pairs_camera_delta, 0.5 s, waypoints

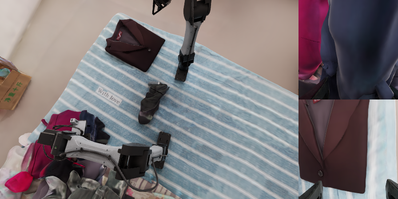R 45 -536 837, -49 35 80, 46 -67 58, 69. L -332 214 690, -21 32 92, 97 -5 23, 49. Camera 1073, 0 -21 -98

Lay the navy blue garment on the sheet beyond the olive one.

R: position x=+0 y=+0 z=+1 rotation rx=-0.8 ry=-0.3 rz=+0.0 grip=+1 | L: position x=+65 y=-138 z=+35 rotation rx=+0.3 ry=+6.0 rz=+29.6 grip=-40
